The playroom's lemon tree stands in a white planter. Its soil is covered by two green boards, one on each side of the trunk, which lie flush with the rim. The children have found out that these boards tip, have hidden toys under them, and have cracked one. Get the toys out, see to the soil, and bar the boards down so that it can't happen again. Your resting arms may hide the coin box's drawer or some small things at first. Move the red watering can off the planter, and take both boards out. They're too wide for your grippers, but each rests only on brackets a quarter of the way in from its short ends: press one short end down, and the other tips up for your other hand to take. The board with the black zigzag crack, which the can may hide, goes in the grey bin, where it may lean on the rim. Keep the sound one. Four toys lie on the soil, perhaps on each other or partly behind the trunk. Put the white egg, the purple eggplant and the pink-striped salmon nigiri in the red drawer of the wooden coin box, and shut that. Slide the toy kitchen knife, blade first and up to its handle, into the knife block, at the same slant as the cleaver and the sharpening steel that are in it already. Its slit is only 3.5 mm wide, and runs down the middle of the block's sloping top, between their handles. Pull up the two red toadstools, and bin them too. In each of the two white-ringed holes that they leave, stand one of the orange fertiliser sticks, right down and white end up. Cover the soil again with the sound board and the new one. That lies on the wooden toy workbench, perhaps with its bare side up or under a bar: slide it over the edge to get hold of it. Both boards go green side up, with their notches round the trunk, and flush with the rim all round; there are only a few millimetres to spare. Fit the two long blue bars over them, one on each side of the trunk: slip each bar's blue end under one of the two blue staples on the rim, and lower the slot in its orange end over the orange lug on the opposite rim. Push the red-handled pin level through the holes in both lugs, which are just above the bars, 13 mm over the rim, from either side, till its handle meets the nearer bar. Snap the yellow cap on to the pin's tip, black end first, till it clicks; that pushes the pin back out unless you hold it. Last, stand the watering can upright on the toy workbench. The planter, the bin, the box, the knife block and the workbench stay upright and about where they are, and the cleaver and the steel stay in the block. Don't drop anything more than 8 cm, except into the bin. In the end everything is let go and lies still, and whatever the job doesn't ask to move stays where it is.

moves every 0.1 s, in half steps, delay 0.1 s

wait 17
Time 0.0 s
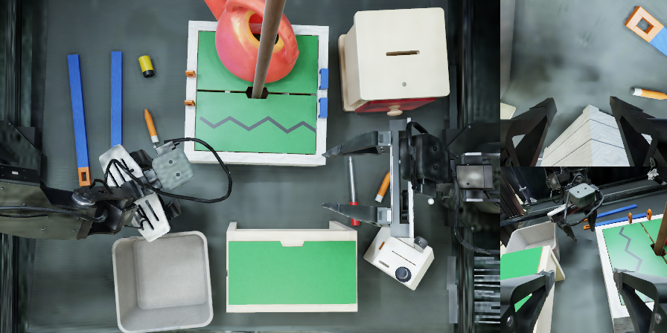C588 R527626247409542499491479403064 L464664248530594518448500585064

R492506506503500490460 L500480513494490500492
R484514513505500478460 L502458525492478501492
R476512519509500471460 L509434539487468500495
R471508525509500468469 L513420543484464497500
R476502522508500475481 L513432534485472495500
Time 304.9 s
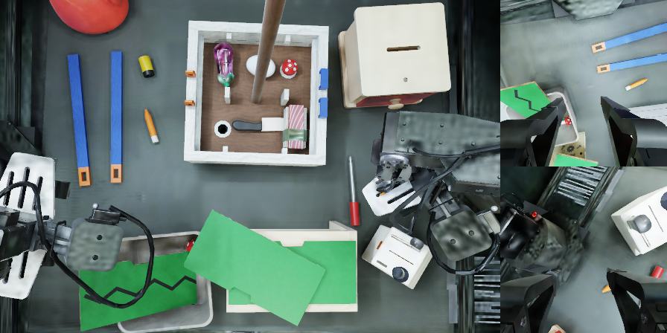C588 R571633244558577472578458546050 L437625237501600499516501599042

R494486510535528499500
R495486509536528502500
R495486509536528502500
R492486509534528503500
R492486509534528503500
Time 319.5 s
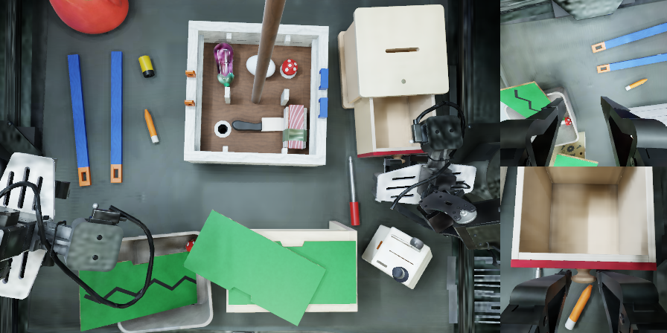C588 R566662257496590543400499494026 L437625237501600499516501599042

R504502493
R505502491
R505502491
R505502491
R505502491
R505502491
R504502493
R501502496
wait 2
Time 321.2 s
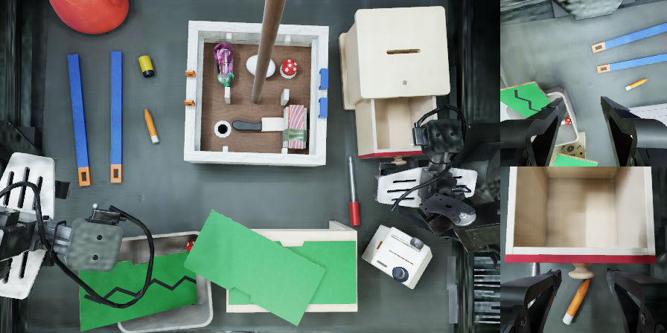C588 R567663255498591542400500496049 L437625237501600499516501599042

R495496503
R495496503
R495496503
R494476498
R495456490
R495440485
R493434484
R487420497
R484408507
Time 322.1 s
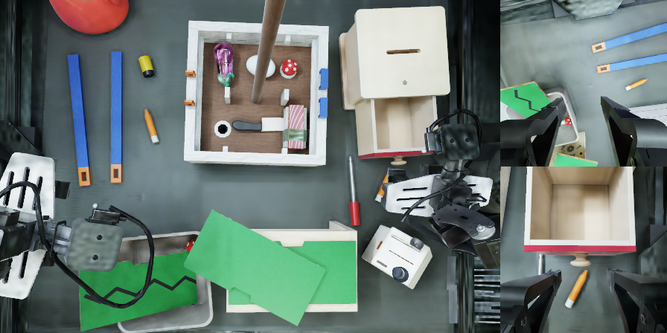C588 R567653252499591542400501496049 L437625237501600499516501599042

R479404519502492501500
R475402526500486500500
R473432522497476495500
R473460513497468492500
R472480508498462490500
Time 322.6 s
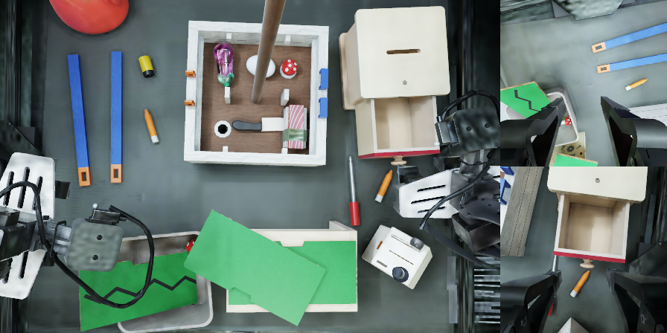C588 R564637254497592540402505483049 L437625237501600499516501599042

R473486503498460490500
R473488503496460489500
R472488505496460489500
R474490506496460489500
R472490505497460492500
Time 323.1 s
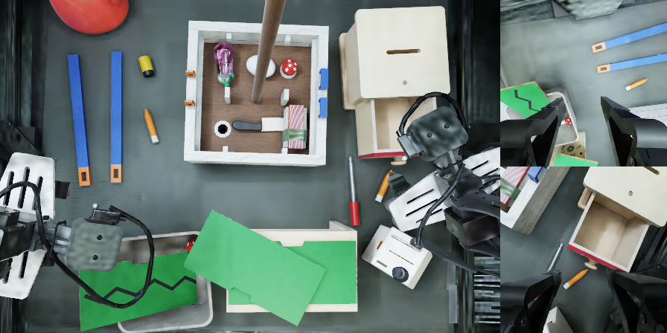C588 R560635253496594535414514452049 L437625237501600499516501599042

R473490503497460492500
R472488505495460490500
R472488505495460490500
R472488505495460490500
R472488505497460492500
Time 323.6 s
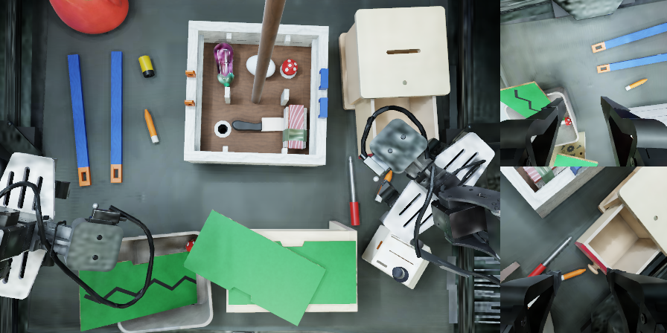C588 R556635251496596528436519425049 L437625237501600499516501599042

R472488505497460492500
R472488505498460490500
R472488505496462489500
R473488503495462490500
R473488503495460490500
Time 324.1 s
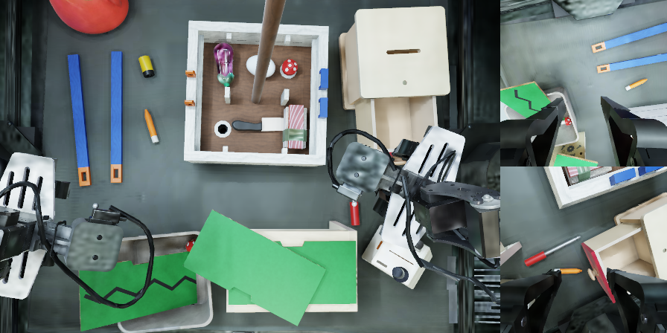C588 R552634250498598522469521407049 L437625237501600499516501599042

R475486505495460490500
R474488506496460489500
R474486506497460492500
R474486506497460492500
R475486505495460490500
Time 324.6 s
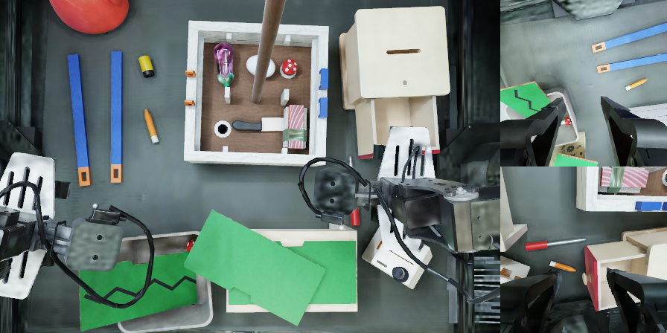C588 R548633249502598518500518402049 L437625237501600499516501599042

R475488505496462489500
R475486505495462490500
R476486506495460490500
R474486506495460490500
R474488506495460490500
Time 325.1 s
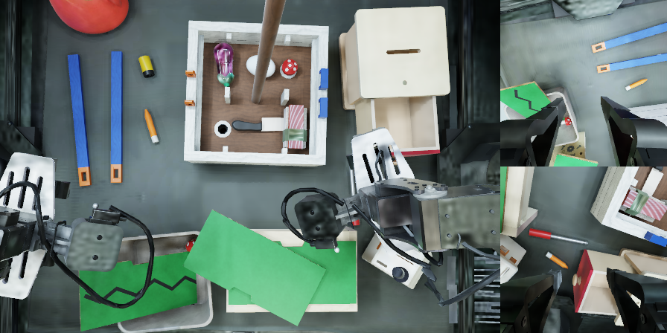C588 R545632248508599515534511407049 L437625237501600499516501599042

R475488505495460490500
R475486508497460492500
R475486508497460492500
R474488509495460490500
R471494515495460490500
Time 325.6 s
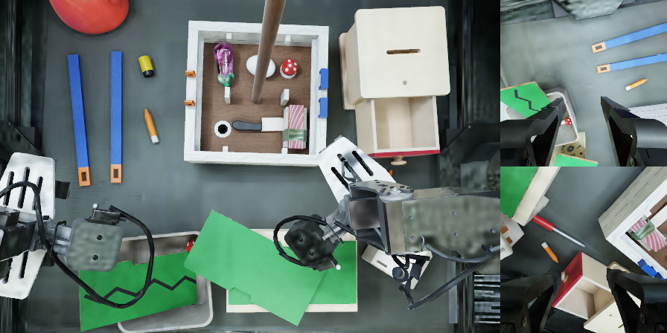C588 R541632247514598514563502423049 L437625237501600499516501599042

R468498522496460489500
R466502531495462490500
R463508537496460489500
R457514547497460492500
R454520553497460492500
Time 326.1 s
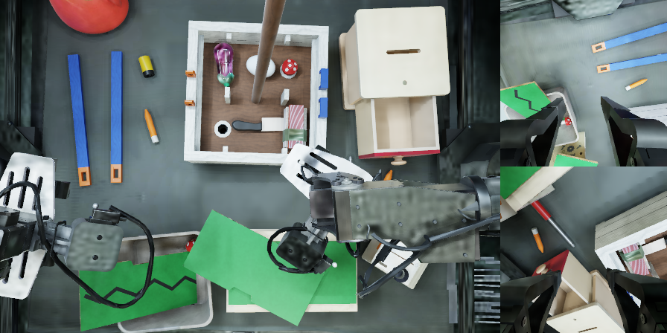C588 R534635251521597515585490447049 L437625237501600499516501599042

R452524562497462492500
R453528565497462492500
R466516549498476496500
R469512545500480497500
R469510542498478496500
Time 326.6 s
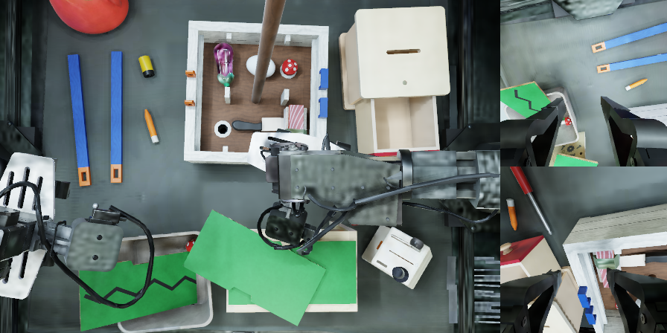C588 R527642260525595517594480472049 L437625237501600499516501599042

R471510543500478497500
R476506540498482499500
R479502534500486500500
R481498531502488501500
R484496528502490501500
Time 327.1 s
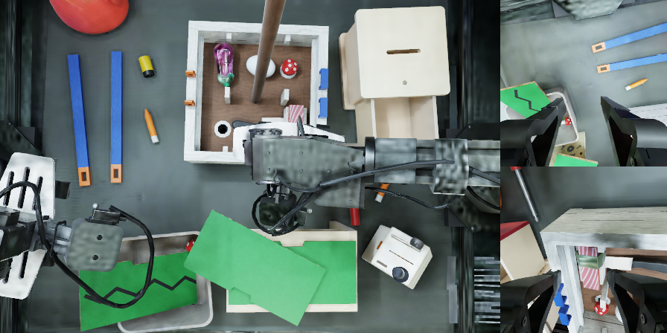C588 R522647266528594519596475486049 L437625237501600499516501599042

R485494527500492503500
R486494525500492503500
R487494528500492503500
R488494526502492501500
R492488522500494503500
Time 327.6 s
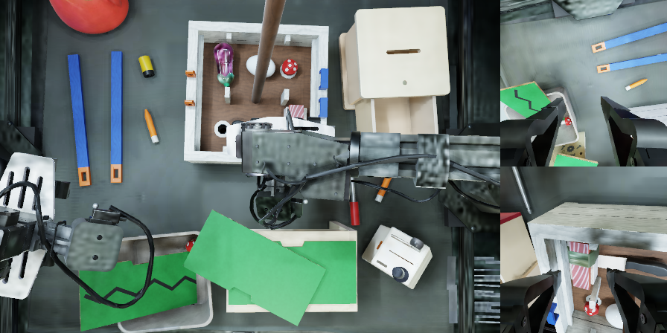C588 R520649268528594520596473493049 L437625237501600499516501599042

R493486518
R495484515
R495484515
R495484515
R497486513
R495484515
R497484513
R497484513
R497486513
R497486513
R497486513
R497484513
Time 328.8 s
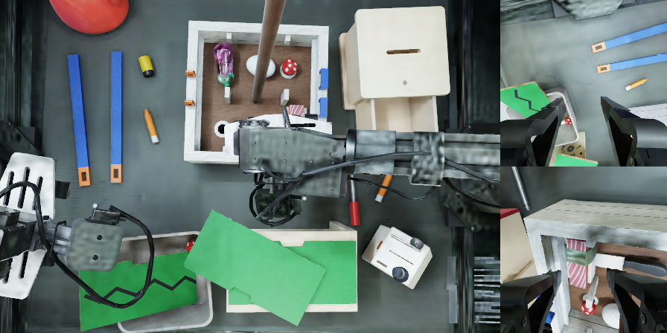C588 R519650269528594520596472495049 L437625237501600499516501599042

R497484513
R496486507
R495488506
R498488506
R498486506
R498488506
R498486506
R498486506
R498486506
R497488503
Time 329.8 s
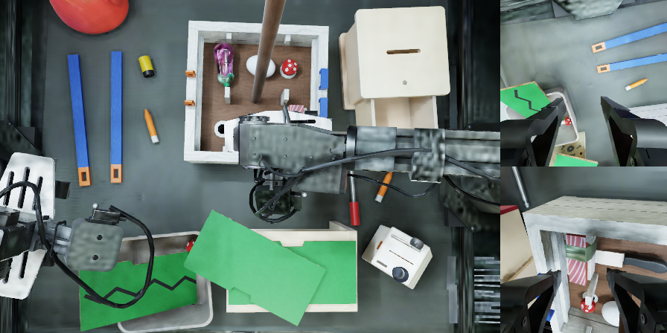C588 R519649271528594520596473495049 L437625237501600499516501599042

R497492503
R499496502
R499494502
R500496500
hold
hold
R500496500
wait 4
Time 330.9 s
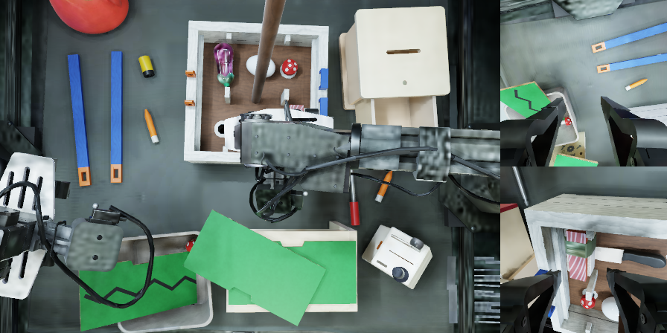C588 R519648271527594520596474495049 L437625237501600499516501599042

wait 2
R501508498502500501508
R503520497500500500508
R508532497
R515542497
R515542497
R514540499
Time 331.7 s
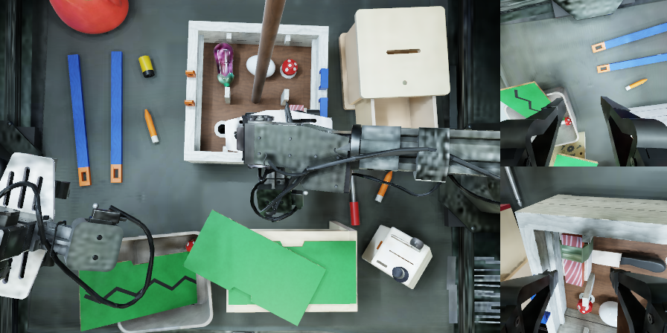C588 R519651271524595521597476496057 L437625237501600499516501599042

R511536499
R510534498501502496500
R506530500501502493500
R501524498501502493500
R496520499500502494500
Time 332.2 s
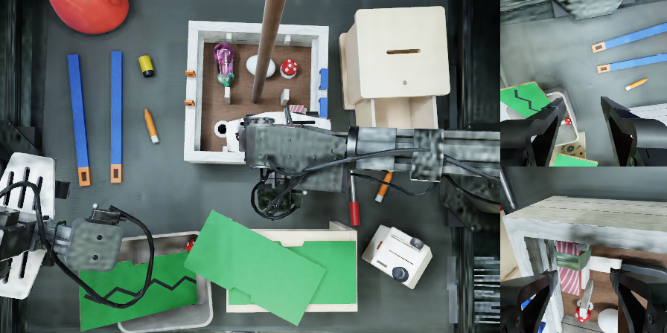C588 R519655271524595521597477495057 L437625237501600499516501599042

R490518499
R486516498
R483518498
R483518498
R484520497
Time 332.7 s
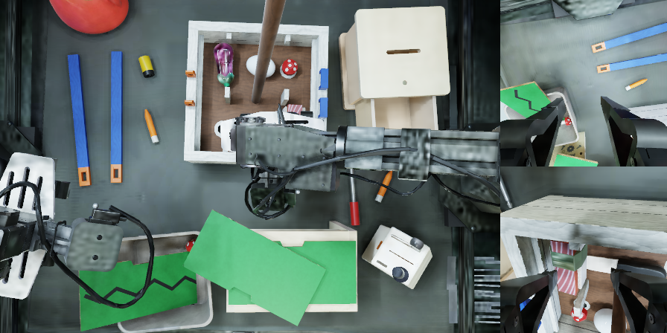C588 R516655271525595521597475495058 L437625237501600499516501599042

R484520497
R484520497
R490512497
R498504496
R507500495
